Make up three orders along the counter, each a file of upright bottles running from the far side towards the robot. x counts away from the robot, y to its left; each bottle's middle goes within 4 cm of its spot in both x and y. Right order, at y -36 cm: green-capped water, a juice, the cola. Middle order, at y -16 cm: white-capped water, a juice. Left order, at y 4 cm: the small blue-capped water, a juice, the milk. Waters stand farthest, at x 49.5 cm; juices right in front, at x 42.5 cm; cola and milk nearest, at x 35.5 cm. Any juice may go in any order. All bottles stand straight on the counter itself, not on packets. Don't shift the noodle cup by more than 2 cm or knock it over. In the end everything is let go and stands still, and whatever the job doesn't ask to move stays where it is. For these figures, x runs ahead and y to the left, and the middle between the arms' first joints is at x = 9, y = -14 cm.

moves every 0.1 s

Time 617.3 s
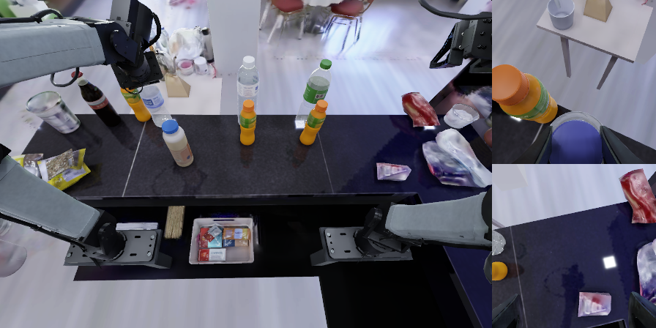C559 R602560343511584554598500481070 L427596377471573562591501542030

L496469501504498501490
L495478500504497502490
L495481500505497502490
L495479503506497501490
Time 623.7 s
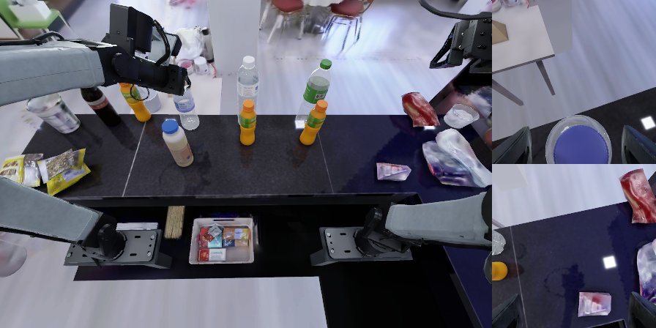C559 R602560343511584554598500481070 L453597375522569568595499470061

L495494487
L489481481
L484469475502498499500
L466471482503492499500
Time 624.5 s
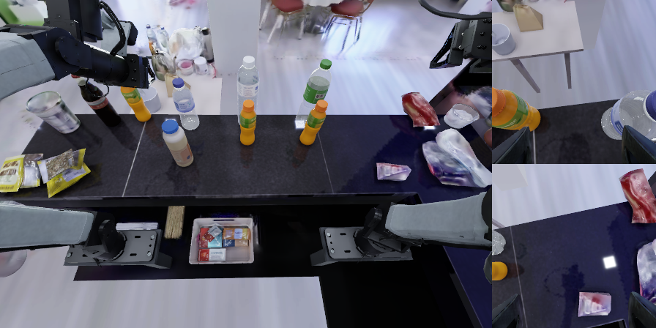C559 R602560343511584554598500481070 L429588370507569572600499491061

L430510509500480500500
L449513506499485500500
L464517504497489500500
L480514501498494500500
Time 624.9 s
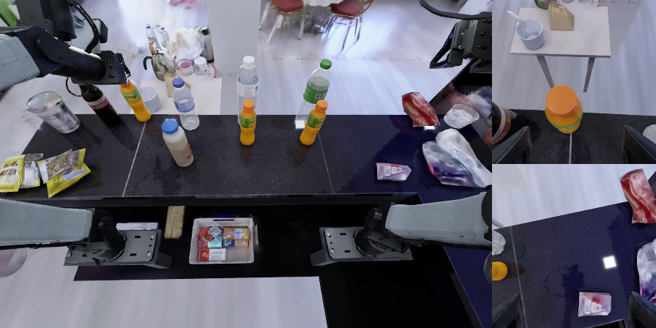C559 R602560343511584554598500481070 L414588372496568573600499506061

L487512500498496500500
L491510498498497500500
L492510498498498500500
L492510498498498500500
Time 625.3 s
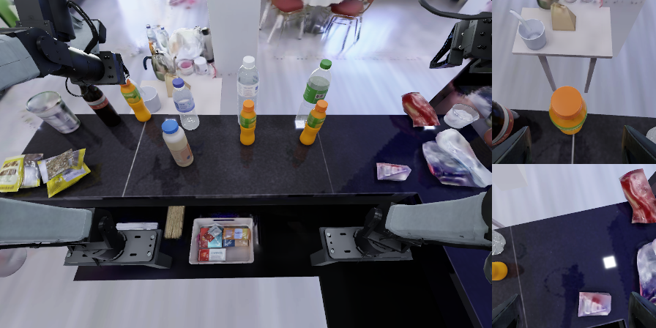C559 R602560343511584554598500481070 L413589372495568573600499507061

L492510498498498500500
L494508499
L497505500
L499502500
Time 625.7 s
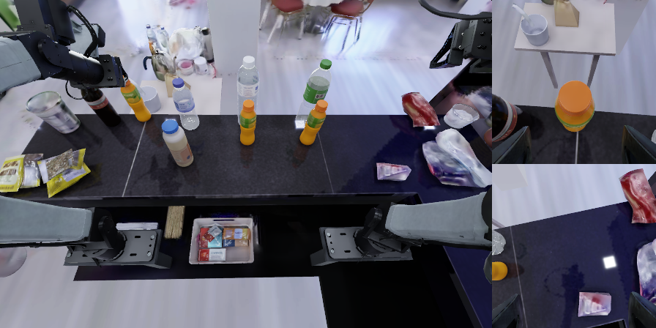C559 R602560343511584554598500481070 L411591372494569572600499509061

hold
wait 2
L499502502
L499505505
L499513511
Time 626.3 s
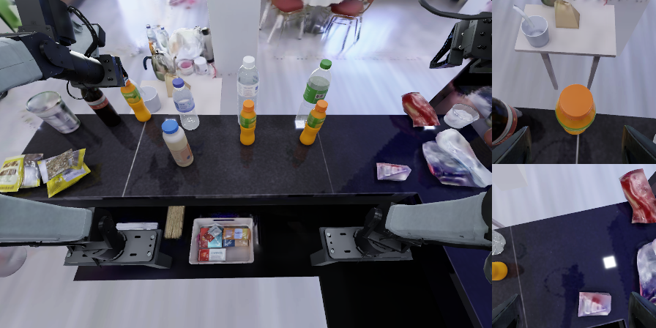C559 R602560343511584554598500481070 L411591372494569572600499509061

L499520516498500500500
L499525518
L499525519
L499517515
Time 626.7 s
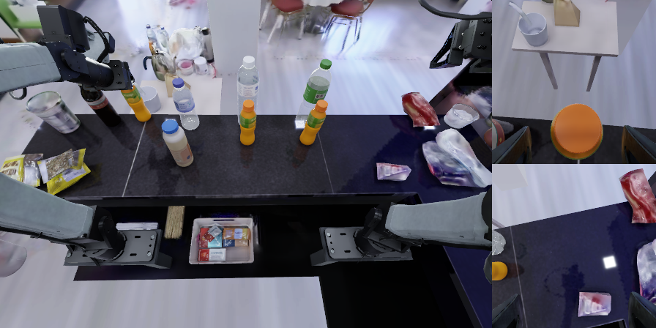C559 R602560343511584554598500481070 L410600379494570571600499509061

L500511510
L500504505
L501500503
L501498502
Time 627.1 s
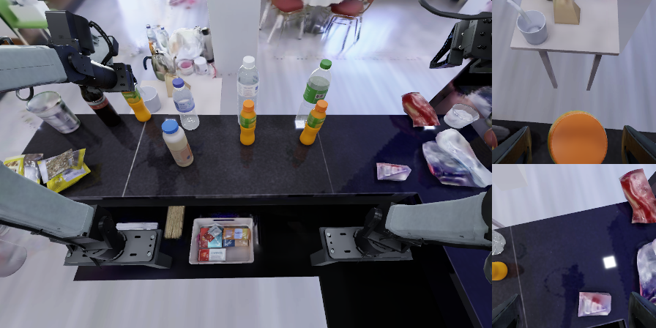C559 R602560343511584554598500481070 L410602381494570571600499509061

L501498502
L501498502500500500460
L501498502500500500460
L501498502501500500460
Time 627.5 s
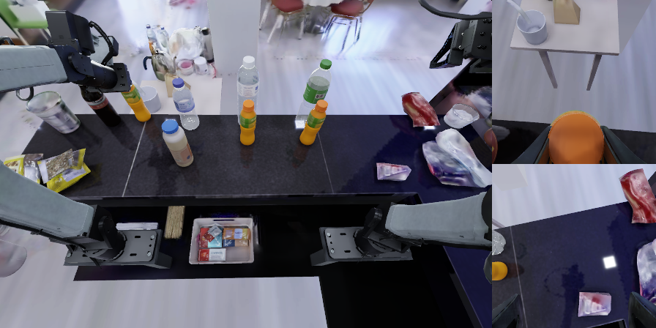C559 R602560343511584554598500481070 L410602381494570571600499509031

L500498502501500500470
L500498502500500500470
L501498501500500500470
L500488505502500500490
L500478508504500500490
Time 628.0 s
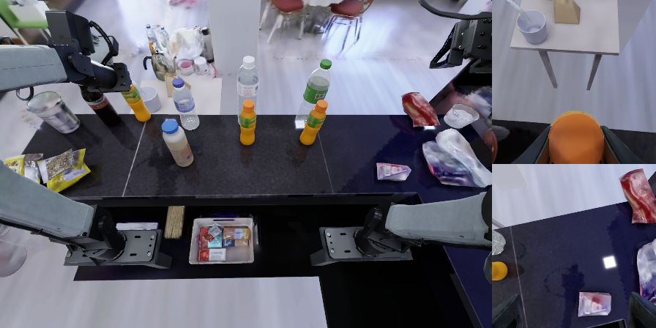C559 R602560343511584554598500481070 L410602381494570571600499509031

L499465509505500500490
L499453509506500500490
L500457507506500500490
L500467502505500500490
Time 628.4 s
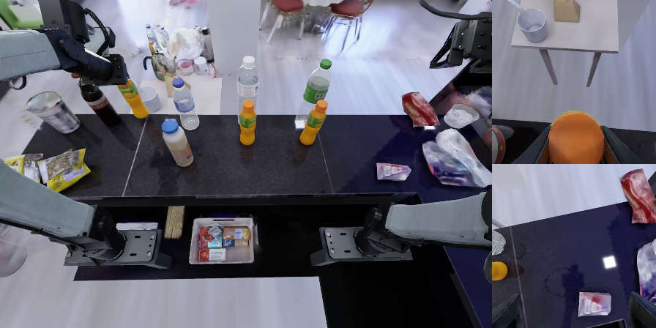C559 R602560343511584554598500481070 L410598381495573568600499509031

L501477500504500500490
L501477501505500500490
L500474504507500500490
L500474504507500500490
L500474504507500500490
L500474504507500500490
